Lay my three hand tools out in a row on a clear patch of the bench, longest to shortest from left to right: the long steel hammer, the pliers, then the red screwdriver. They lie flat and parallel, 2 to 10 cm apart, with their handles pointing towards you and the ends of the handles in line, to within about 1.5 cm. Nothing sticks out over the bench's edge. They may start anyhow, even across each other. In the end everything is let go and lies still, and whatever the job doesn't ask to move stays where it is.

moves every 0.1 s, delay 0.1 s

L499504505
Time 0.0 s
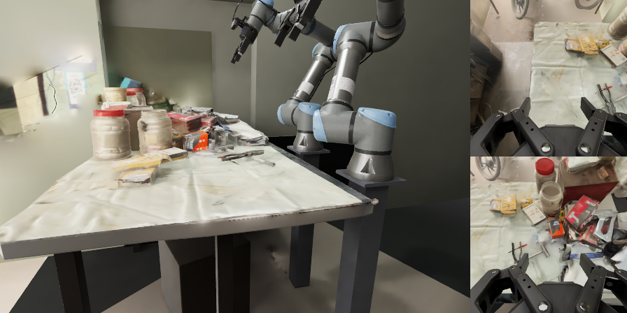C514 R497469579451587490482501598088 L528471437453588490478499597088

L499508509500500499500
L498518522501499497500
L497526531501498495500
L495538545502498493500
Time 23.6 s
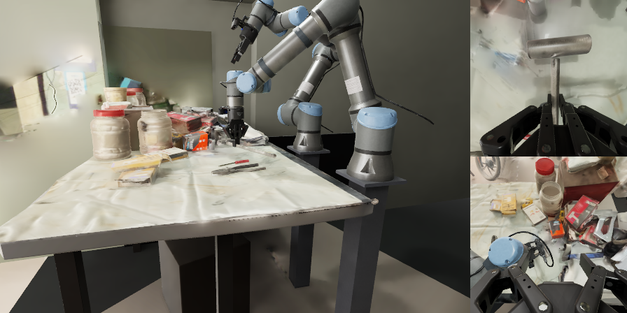C514 R497469579451587490482501598088 L501560548501600500582499557015

L494485474500490501490
L493492461500486501490
L491498441500479500490
L489498431500475500490
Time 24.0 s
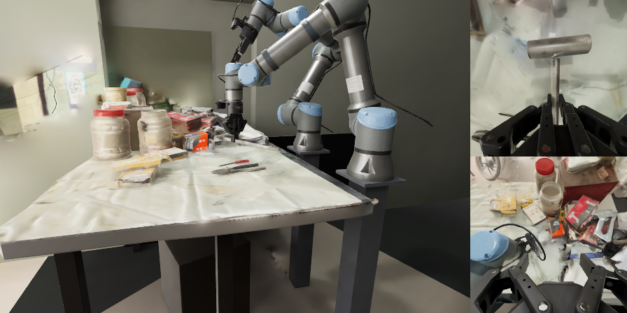C514 R497469579451587490482501598088 L499555538501600500574500567015

L487498422500471501490
L488498421500471501490
L488498420500470501490
L488498420500471500490
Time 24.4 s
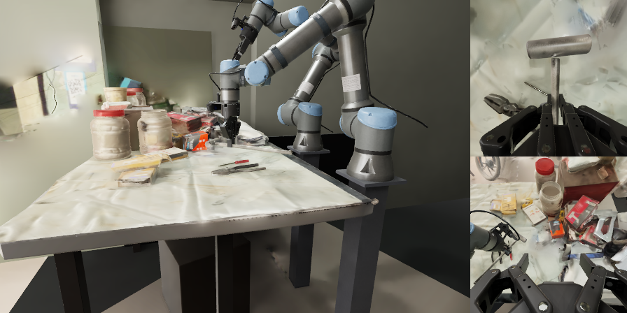C514 R497469579451587490482501598088 L493555506501600500541500591015

L488499421500471500490
L488498421500471500490
L488499421500470501490
L488499421500470501490
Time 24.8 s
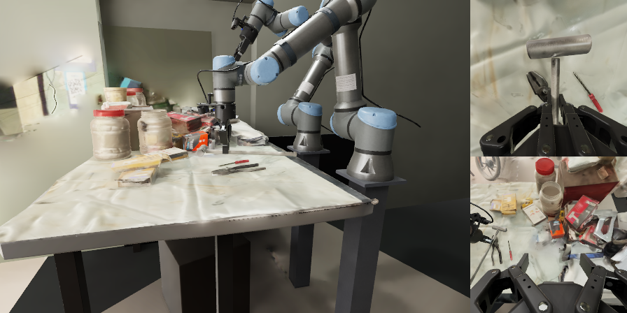C514 R497469579451587490482501598088 L489555481501600500510500600015

L487499422500471501490
L487498422500472500490
L489501432500475500490
L491504442500479500490
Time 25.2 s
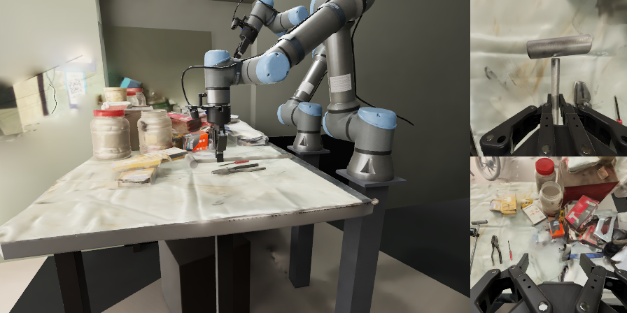C514 R497469579451587490482501598088 L485555453500600500473500596015

L494517462500486500490
L495526474500491500490
L498527489500496500490
L500520495
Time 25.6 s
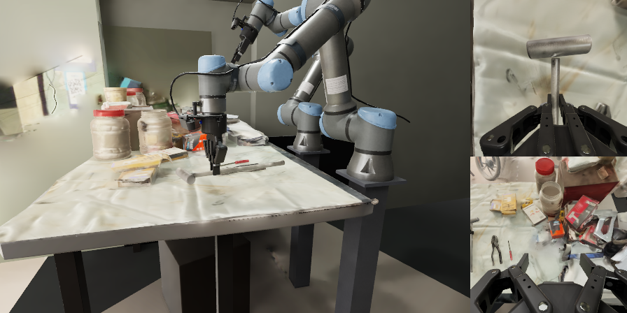C514 R497469579451587490482501598088 L482561439500600500457500590015

L500510500
L500504500
hold
hold
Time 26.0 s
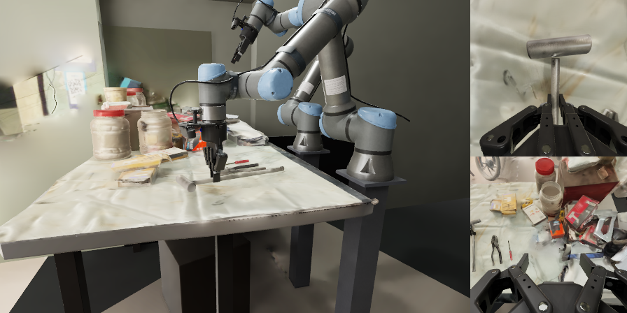C514 R497469579451587490482501598088 L482565439500600500456500590015

hold
L500503499
L500506499
L500511499
L500514500
L500511500
L500507500
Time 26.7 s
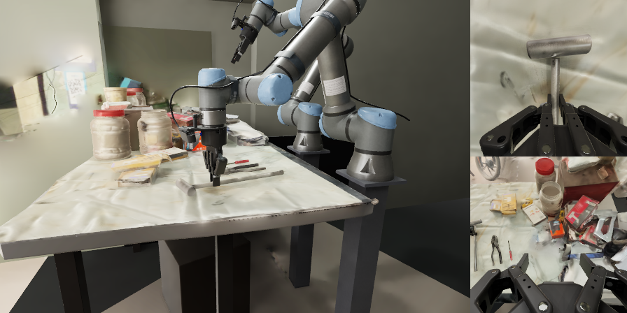C514 R497469579451587490482501598088 L482569438500600500456500590015

L500502500
hold
hold
hold
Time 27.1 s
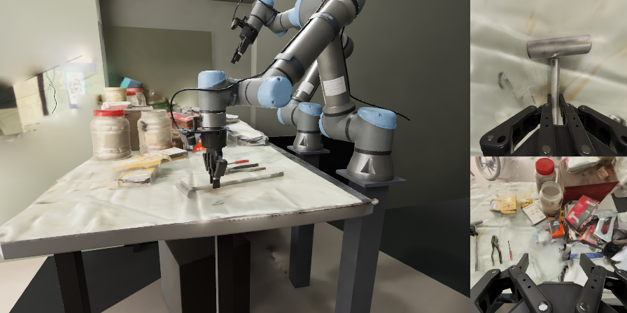C514 R497469579451587490482501598088 L482570438500600500456500590015

L500501500500500500540
L500500500500500500540
L500500500500500500540
L501500500500500500540
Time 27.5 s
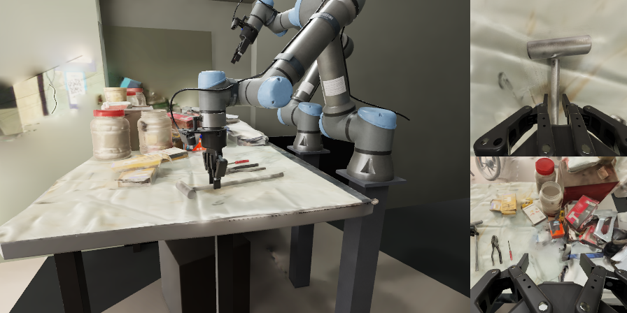C514 R497469579451587490482501598088 L482570438500600500456500590041

L501494500500500500530
L500487500500500500517
L500470501
L500458501
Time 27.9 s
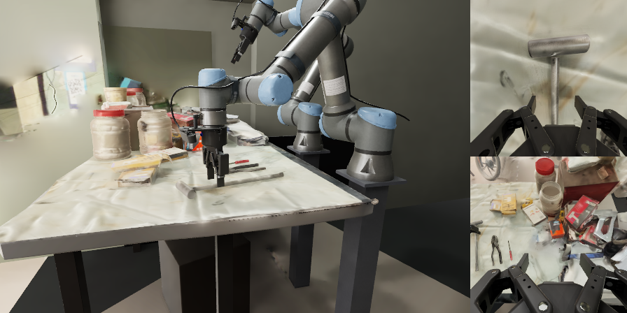C514 R497469579451587490482501598088 L483567438501600500456500590071

L506447508
L512444514
L524442527
L531443535
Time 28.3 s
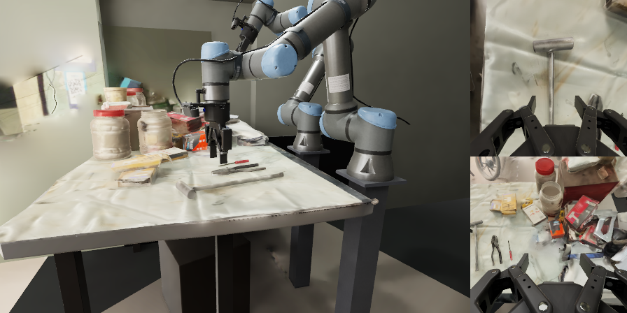C514 R497469579451587490482501598088 L486549442501600500456500590071

L533444538
L530444534
L520446523
L512448514
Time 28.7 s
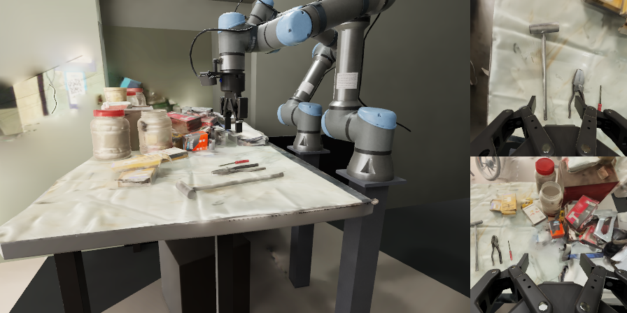C514 R497469579451587490482501598088 L497529454501600500456500590071

L503462505
L501474502
L500488500
L500494500
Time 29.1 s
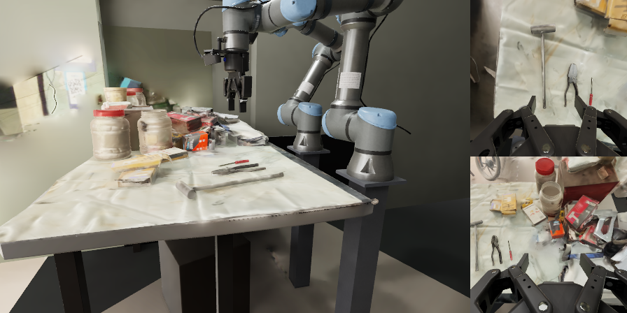C514 R497469579451587490482501598088 L499516457500600500456500590071

hold
hold
hold
hold
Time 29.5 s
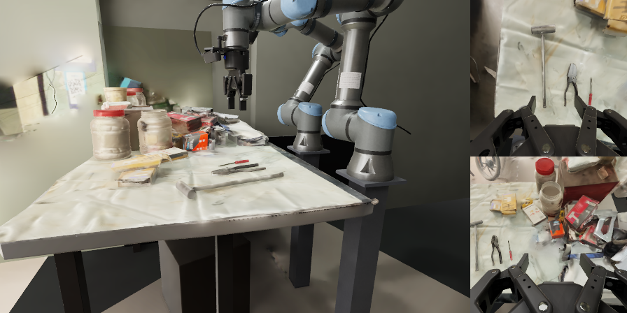C514 R497469579451587490482501598088 L499515457500600500456500590071

hold
hold
hold
hold
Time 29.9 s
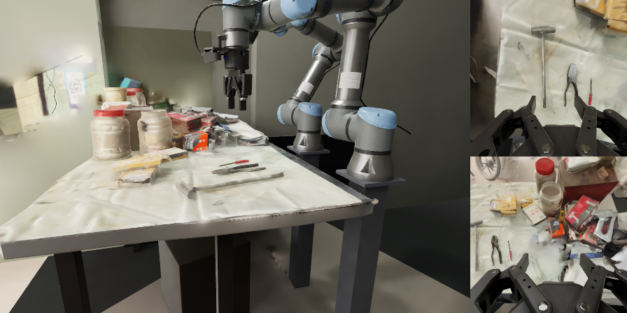C514 R497469579451587490482501598088 L499515457500600500456500590071

hold
hold
hold
hold
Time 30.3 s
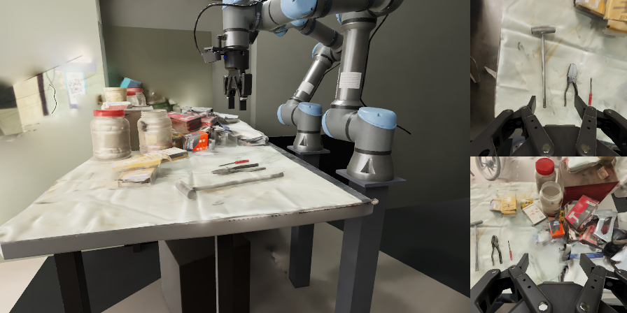C514 R497469579451587490482501598088 L499515457500600500456500590071

done
